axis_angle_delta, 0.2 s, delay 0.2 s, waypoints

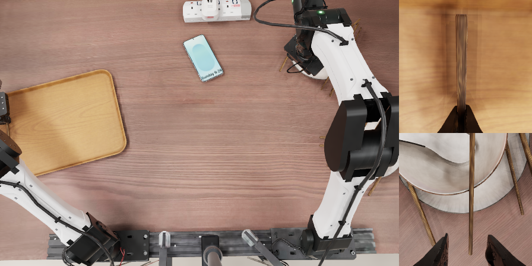R 455 -256 106, 22 -25 -94, -76 -65 0, 27. L 333 558 16, -1 -3 -100, 28 -96 3, 5. Camera 16 18 889, 30 1 -95, -1 -100 -1

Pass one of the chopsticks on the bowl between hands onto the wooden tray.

right position: -0.2 0.0 -0.2; rotation: -0.57 0.62 0.54 0.8; gripper: 2.9
left position: -0.1 0.1 -0.2; rotation: 0.31 0.70 -0.64 0.5; gripper: 0.0
